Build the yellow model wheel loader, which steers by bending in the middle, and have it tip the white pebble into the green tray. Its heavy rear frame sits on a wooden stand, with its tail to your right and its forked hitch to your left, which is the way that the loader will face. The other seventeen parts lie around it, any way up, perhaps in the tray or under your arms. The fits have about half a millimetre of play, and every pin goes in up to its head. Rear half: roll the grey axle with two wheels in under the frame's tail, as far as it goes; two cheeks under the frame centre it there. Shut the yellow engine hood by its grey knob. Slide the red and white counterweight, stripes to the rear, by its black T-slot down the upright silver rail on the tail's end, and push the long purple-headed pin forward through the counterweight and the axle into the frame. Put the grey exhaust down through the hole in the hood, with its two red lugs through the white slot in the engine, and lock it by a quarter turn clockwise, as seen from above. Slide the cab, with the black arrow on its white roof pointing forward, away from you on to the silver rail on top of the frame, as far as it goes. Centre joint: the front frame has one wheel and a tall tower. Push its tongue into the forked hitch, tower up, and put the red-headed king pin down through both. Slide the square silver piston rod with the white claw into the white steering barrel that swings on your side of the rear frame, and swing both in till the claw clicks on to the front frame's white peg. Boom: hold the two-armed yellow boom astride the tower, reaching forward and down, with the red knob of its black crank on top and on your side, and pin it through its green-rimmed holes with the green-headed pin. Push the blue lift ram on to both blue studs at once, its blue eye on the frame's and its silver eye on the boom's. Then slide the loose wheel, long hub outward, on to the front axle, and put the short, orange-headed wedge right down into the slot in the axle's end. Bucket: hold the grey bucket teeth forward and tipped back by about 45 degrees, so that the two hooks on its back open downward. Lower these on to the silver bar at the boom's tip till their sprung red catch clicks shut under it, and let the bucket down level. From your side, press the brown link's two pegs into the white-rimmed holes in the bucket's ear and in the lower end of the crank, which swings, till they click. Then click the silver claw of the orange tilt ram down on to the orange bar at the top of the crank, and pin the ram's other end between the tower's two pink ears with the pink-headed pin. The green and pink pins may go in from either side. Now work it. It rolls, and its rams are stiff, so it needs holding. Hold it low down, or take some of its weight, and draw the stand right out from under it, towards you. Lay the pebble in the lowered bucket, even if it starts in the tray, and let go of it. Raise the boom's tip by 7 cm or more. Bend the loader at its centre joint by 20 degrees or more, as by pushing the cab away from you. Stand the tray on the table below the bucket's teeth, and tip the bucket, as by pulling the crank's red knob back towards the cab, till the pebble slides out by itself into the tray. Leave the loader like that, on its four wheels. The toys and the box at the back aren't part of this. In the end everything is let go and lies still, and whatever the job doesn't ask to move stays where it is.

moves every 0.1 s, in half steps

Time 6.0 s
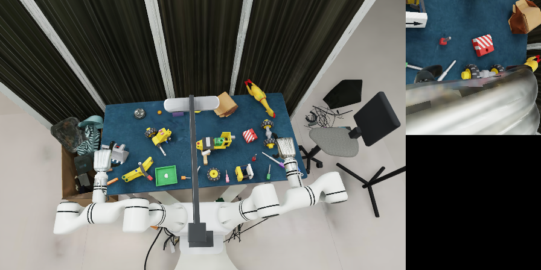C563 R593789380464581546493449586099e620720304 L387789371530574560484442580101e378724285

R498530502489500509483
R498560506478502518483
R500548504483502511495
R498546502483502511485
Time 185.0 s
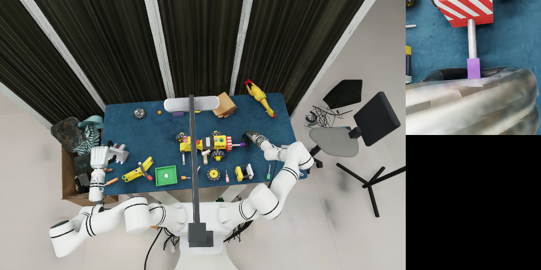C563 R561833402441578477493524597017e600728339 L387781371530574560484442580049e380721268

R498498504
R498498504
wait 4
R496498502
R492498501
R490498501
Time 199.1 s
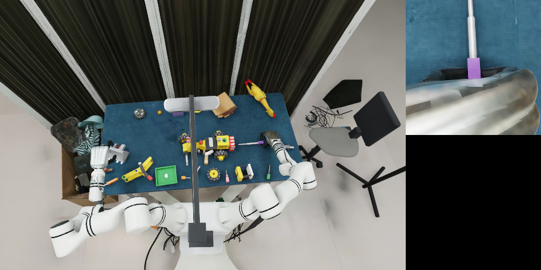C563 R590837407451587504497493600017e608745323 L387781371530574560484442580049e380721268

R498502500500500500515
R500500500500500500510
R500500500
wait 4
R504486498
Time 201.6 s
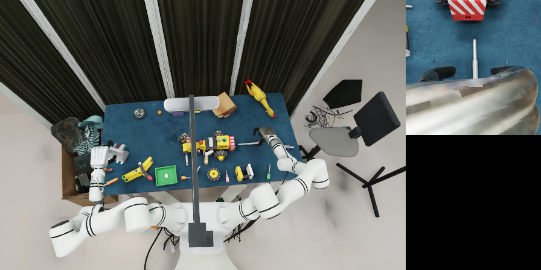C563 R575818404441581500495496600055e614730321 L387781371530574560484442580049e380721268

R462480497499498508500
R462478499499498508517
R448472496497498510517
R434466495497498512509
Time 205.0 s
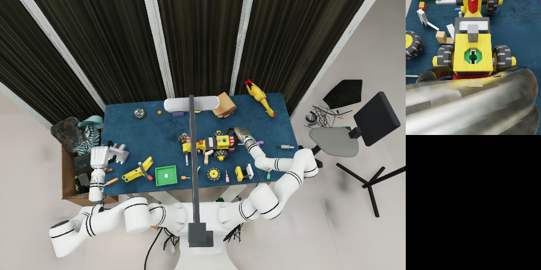C563 R537813400427568495493499600075e606732333 L387781371530574560484442580049e380721268

R492506499
hold
hold
hold
hold
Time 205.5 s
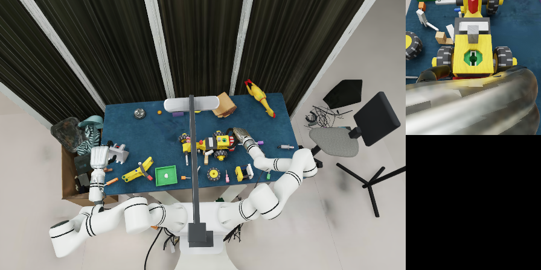C563 R536813400427568495493499600075e605733333 L387781371530574560484442580049e380721268

R500502500500498500460
R500502500500498500460
R500500498498500500460
R500500498498500502460
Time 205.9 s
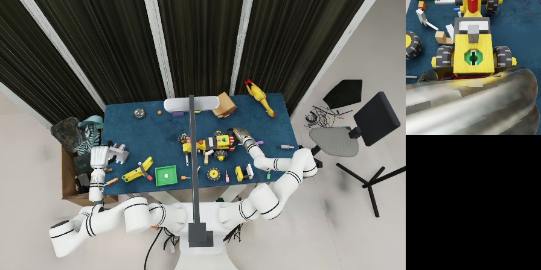C563 R536813400427568495493499600060e605733333 L387781371530574560484442580049e380721268

R500500498500500502460
hold
hold
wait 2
L528496504500508504500
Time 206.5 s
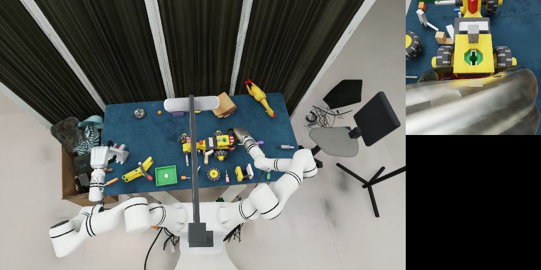C563 R536813400427568495493499600060e605733333 L387781371530575560485442580049e380721268

L557492509499516510500
L573488510499518512500
L573492510499518510500
L573496510499518510500
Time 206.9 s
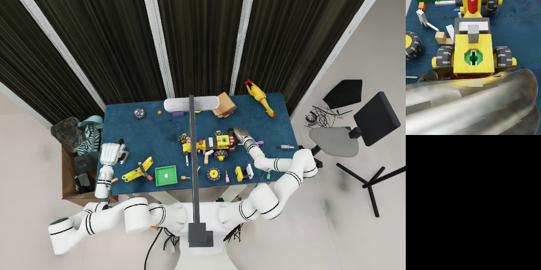C563 R536813400427568495493499600060e605733333 L401779373530577556500441581049e380719270

L571498510499518512500
L574500508499518510500
L574502506499518510500
L574504506497518510500
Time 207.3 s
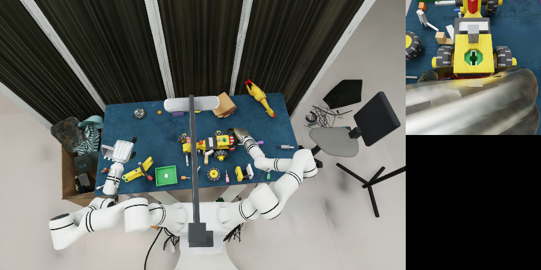C563 R536813400427568495493499600060e605733333 L416779375530580552516443580049e379720274

L574506506497518512500
L574508506499518512500
L574510506499518510500
L574512504497518510500
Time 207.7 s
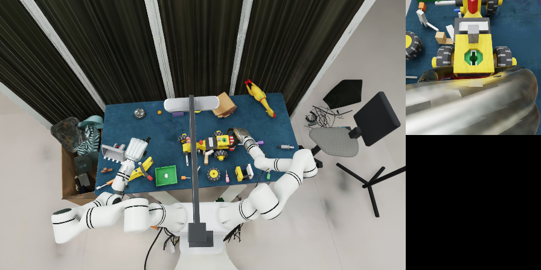C563 R536813400427568495493499600060e605733333 L430780377528583547532445578049e378722279

L574512504497518510500
L574512504497518510500
L574512502499518510500
L574514500499520510500
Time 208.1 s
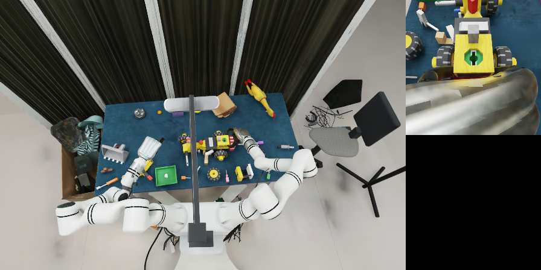C563 R536813400427568495493499600060e605733333 L445783377526586544546449573049e378726286

L574514500497520510500
L572516500497518510500
L574516500497518510500
L574516500497520510500
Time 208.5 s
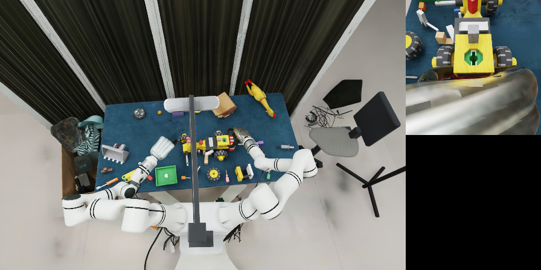C563 R536813400427568495493499600060e605733333 L459787378523589539560455566049e380730294

L574514500497520510500
L572518500499520512500
L575518496497520510500
L573520496497520512500
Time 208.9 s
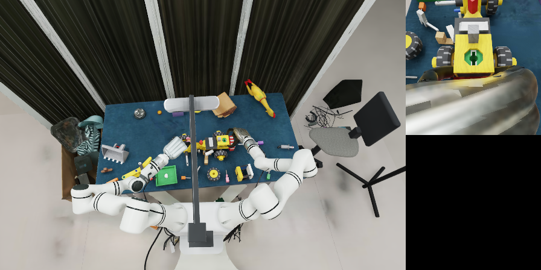C563 R536813400427568495493499600060e605733333 L473790378520591536573462557049e383734305

L571524496497520512500
L571526496497520512500
L571526496497520512500
L571526494497520512500
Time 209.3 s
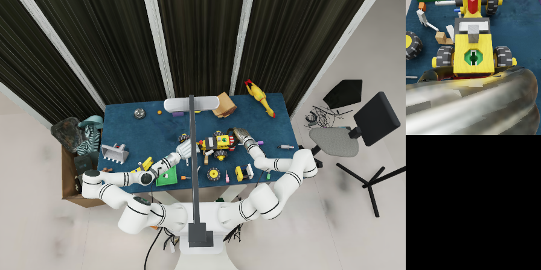C563 R536813400427568495493499600060e605733333 L488795378516593532584470546049e391734320

L569528494499520514500
L567530494499520514500
L567530496497520514500
L565530495497520514500
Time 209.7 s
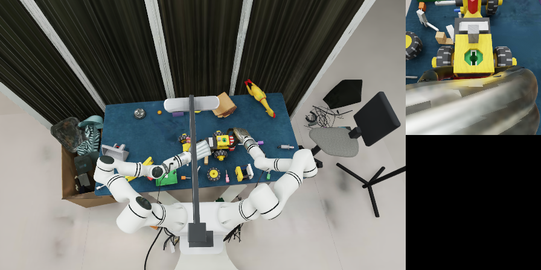C563 R536813400427568495493499600060e605733333 L501801377511595530592479533049e402732334

L565532493499522514500
L565536493499522516500
L563534493499522516500
L561536493499520514500
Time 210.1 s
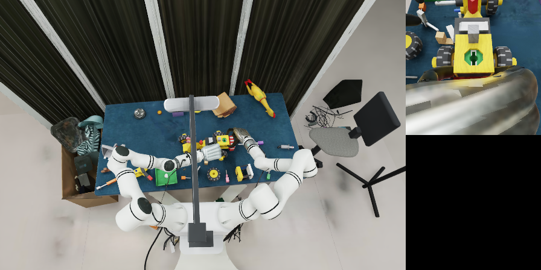C563 R536813400427568495493499600060e605733333 L514807376505596528598489519049e416730343

L557542493499520514500
L551540492499518512500
L535526495499512508500
L522524500500508506500
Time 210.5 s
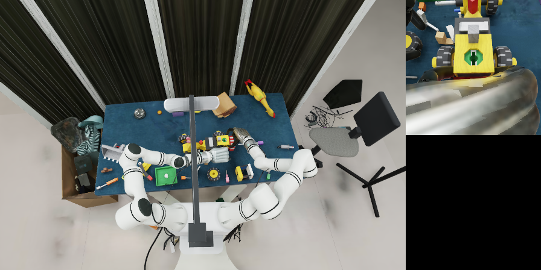C563 R536813400427568495493499600060e605733333 L522814376500596527600497509049e426732346

L516528503500506504500
L514528503500506502500
L510524501
L508518503500502502500
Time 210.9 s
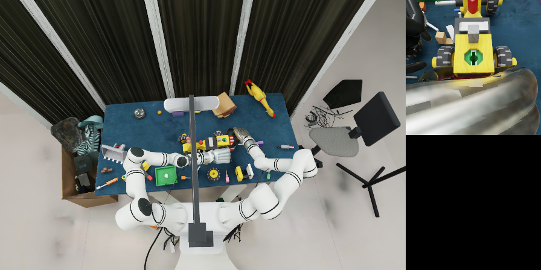C563 R536813400427568495493499600060e605733333 L525820376500596527600499506049e428738345

L508514501
L508512501500502502500
L508514501
L506514502500504502500
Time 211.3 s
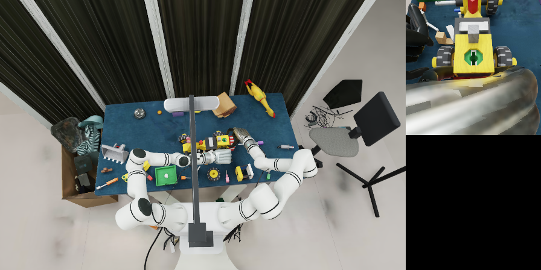C563 R536813400427568495493499600060e605733333 L526822377499596527600500504049e429740344

L504510500
L502504500
hold
hold
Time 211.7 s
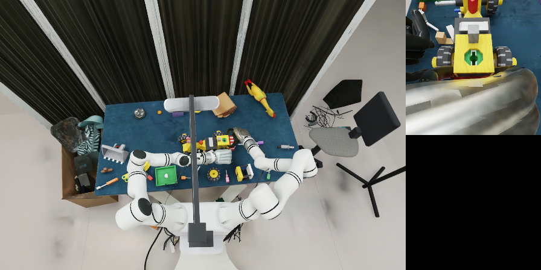C563 R536813400427568495493499600060e605733333 L526823377499596527600501503049e430742343

hold
L500508502
L500512502
L500514502
L502514502
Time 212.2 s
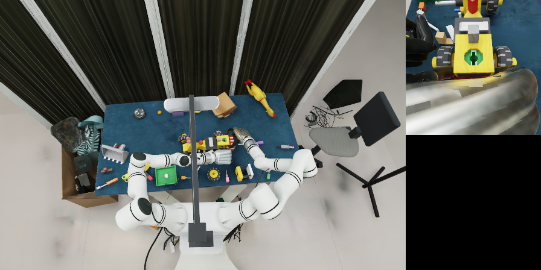C563 R536813400427568495493499600060e605733333 L526825377498596527600501503049e429746342

L500510502
L500510502
L500512504
L500514502
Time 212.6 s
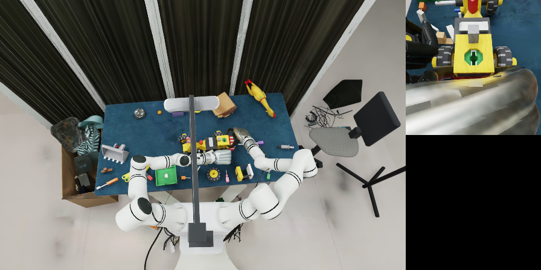C563 R536813400427568495493499600060e605733333 L526828378498596527600501503049e429750340

L502512502
L502512502
L500514502
L500510500
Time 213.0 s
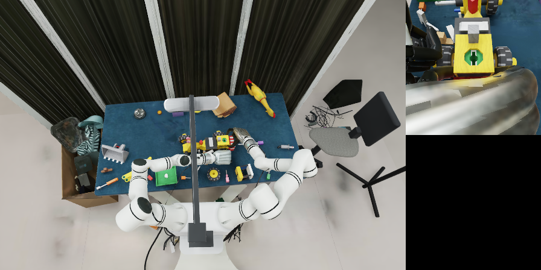C563 R536813400427568495493499600060e605733333 L526830379498596527600501503049e430753337

hold
hold
hold
hold
L500500500500500500460
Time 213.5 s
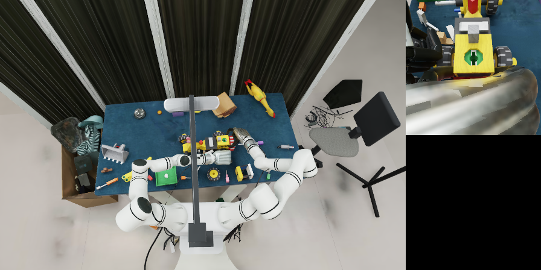C563 R536813400427568495493499600060e605733333 L527831379499596527600501503037e430754337

L500500500500500500460
L500500500500500500479
L500500500500500500481
L500500500500500500481
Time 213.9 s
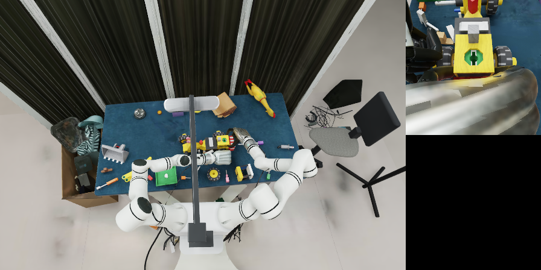C563 R536813400427568495493499600060e605733333 L527831379498596527600501503024e430754337

L500500500500500500481
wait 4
R498498500500500498490
R498494500
R498490500500500496490
R498490500
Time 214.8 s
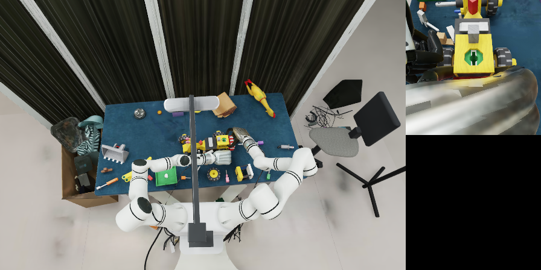C563 R536812400428569495492499600060e605732334 L527831379498596527600501503024e430754337

R500492500500500496490
R500492502
R500492502500502496490
R500492502
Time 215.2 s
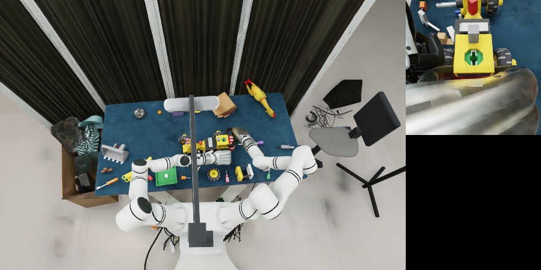C563 R535811400430571495492500600060e604729335 L527831379499596527600501503024e430754337

R500492504500500496490
R500492504
R498490504502500496490
R498488504
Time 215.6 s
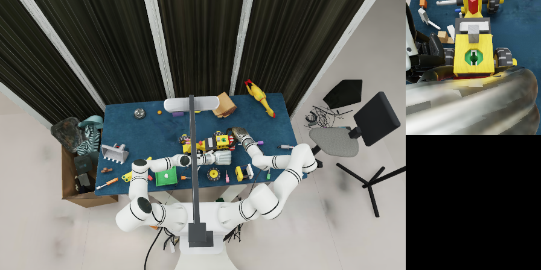C563 R535810399432573494492500600060e603728336 L527831378499596527600501503024e430754337

R498488504
R498490506
R496492506
R496492506
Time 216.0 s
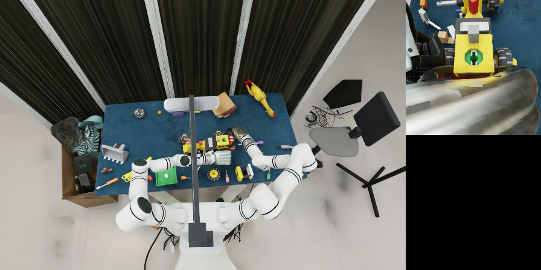C563 R535810399432573494492501600060e603727337 L527831378499596527600501503024e430754337

R498492506
R498492506
R498492506
R498492506
R498492506 L504500502
R498492506 L508500501
R498494506 L510500499500498500490
R498494504 L512500499
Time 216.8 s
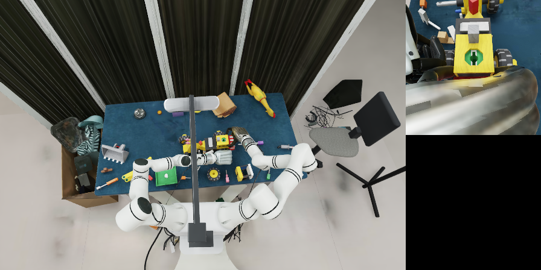C563 R535810399432573495492500600060e603727337 L528831379498596526600501504024e432753338

R498494504 L512500497500498500490
R498494504 L512500497
R498494504 L512500495
R500494506 L512500495500500500490
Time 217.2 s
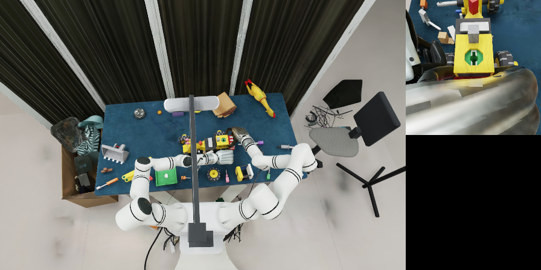C563 R535810399432573494492500600060e603727337 L530831379498596526600501506024e434752339

R500496506 L511500493
R500496504 L507500493
R500496504 L505500492
R500496504 L505500492
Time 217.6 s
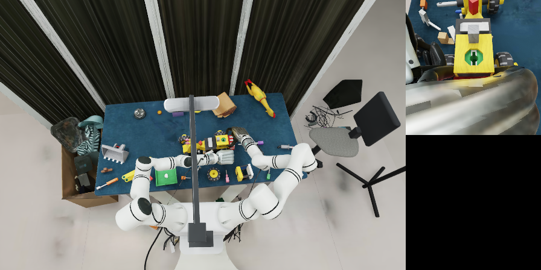C563 R535810399432573494492500600060e603727337 L530831379498596527600501506024e434751339

R500496504 L505500492
R500496504 L503500492
R500498504 L503500492
R502498504 L505500492
R502498504 L502500494
R502498504 L502500494
R502498504 L502500494
R502500502 L502500494
R502500502 L502500494
L502500494
R502500502 L502500494
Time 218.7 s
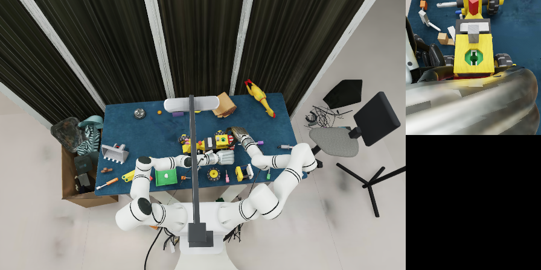C563 R535809399432573494492500600060e603727337 L530831379498596527600501506024e434751339

R502500502 L502500496
hold
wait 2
L498500500
L494500500
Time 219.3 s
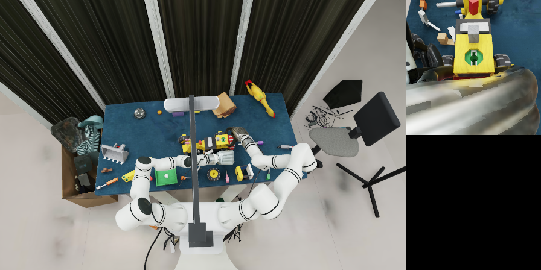C563 R535809400432573495492500600060e603727337 L530831378498596526600500506024e434751339

L492500499
L492500499
L492500499
L492500499
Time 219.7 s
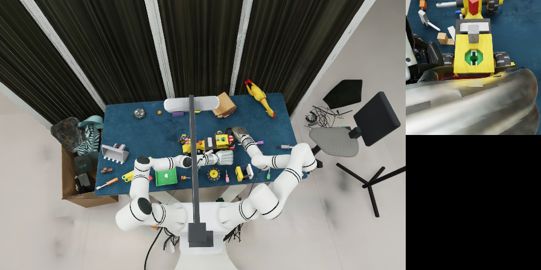C563 R535809400432573495492500600060e603727337 L529831378498596526600500506024e433752339

L492500499
L492500499
L492500499
L492500499
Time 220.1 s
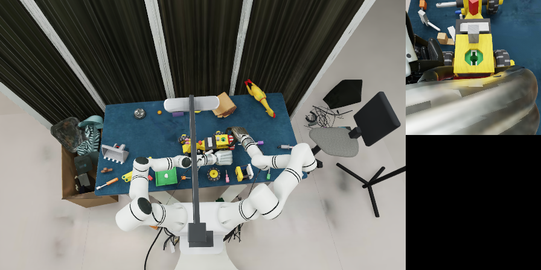C563 R535809400432573495492500600060e603727337 L528831378498597526600500506024e432752339

L490500499
L490500499
L492500499
L492500499
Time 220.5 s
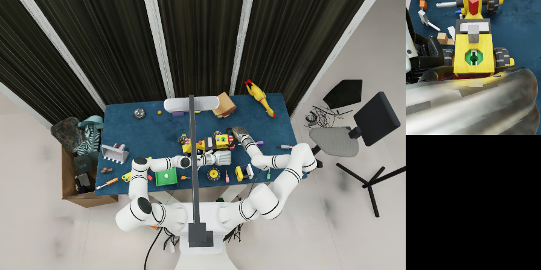C563 R535809400432573495492500600060e603727337 L526830378498597526600500506024e430752338

L492500499
L500500500
R504498502 L500500500
R504498502
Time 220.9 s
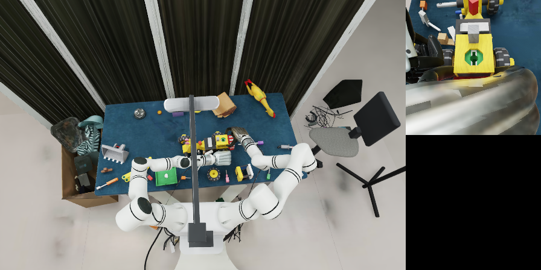C563 R535810399432573495492500600060e603727337 L526830377498596526600500506024e430751339

hold
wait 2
R500502502
R500504502500500502490
R502506502
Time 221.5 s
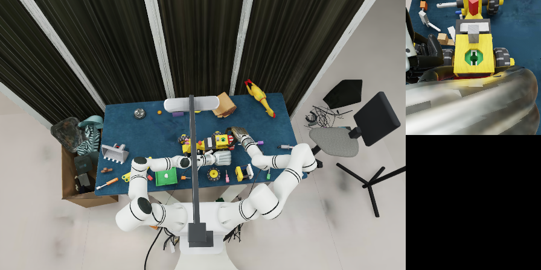C563 R535810400431573494492500600060e603728336 L526830378498596526600501506024e430751339

R502506500500502504490 L500500502
R502506500
R502508502500500504490
R502510502 L500502502
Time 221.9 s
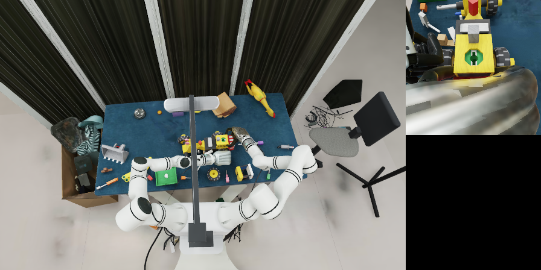C563 R535811400429571495492500600060e604729335 L526830378498596526600501506024e430751339

R504510500500500502490
R502512498
R502514498498500504490
R502514498
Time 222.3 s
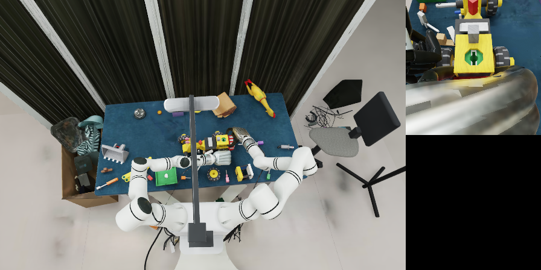C563 R535812400428569495492499600060e604731334 L526830378498596526600501506024e430752338

R502516496500500502490
R500514494
R502512494
R502512494
